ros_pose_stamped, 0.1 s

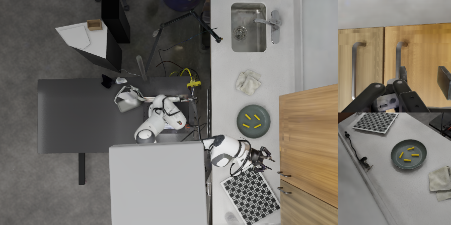R 529 -292 571, 87 -41 -29, 42 91 -3, 41. Camera -26 -46 2010, 1 2 -100, 100 -1 1
pose: {position: {x: 0.5289, y: -0.2915, z: 0.5710}, orientation: {x: 0.163, y: 0.787, z: -0.138, w: 0.579}}
gripper: {position: 0.0407}

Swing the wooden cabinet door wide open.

pose: {position: {x: 0.5325, y: -0.3175, z: 0.5952}, orientation: {x: 0.172, y: 0.761, z: -0.137, w: 0.610}}
gripper: {position: 0.0403}
